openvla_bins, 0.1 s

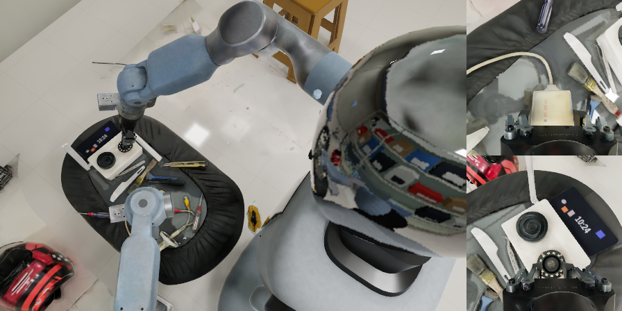R -355 -38 1096, -35 49 80, -25 -87 42, 32. L -248 148 1035, -18 10 98, -16 -98 7, 62. Camera 1030, 0 -43 -90

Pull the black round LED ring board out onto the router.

127 129 130 128 128 127 52 127 129 128 127 126 129 121
